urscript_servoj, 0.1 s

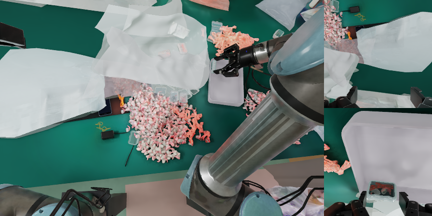R joints 54 -64 113 -120 -48 -126, 563 -279 40, 19 68 -71, -98 17 -10, 59. L joints 72 -127 112 -103 -81 -16, 373 313 432, 48 1 -88, -1 100 1, 88. Camera 90 11 771, 36 -5 -93, -5 -100 4
servoj([0.9380, -1.1116, 1.9792, -2.1029, -0.8437, -2.1971]) # right
rq_move(83) # right
servoj([1.2603, -2.2083, 1.9544, -1.7898, -1.4104, -0.2816]) # left
rq_move(0) # left

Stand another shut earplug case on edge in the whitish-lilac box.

servoj([0.9370, -1.1910, 1.9482, -2.0457, -0.9188, -2.1179]) # right
